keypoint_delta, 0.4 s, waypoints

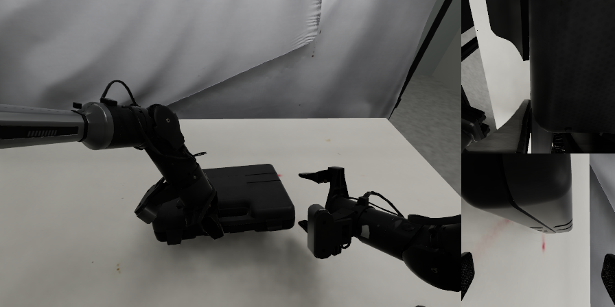R 150 397 288, -48 50 72, -1 -83 56, 100. L -37 392 222, 38 87 -32, -4 36 93, 14. Camera 489, -1 67 74, 100 2 0

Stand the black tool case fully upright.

R472507486495493508495486498 L500497502503496493501508519
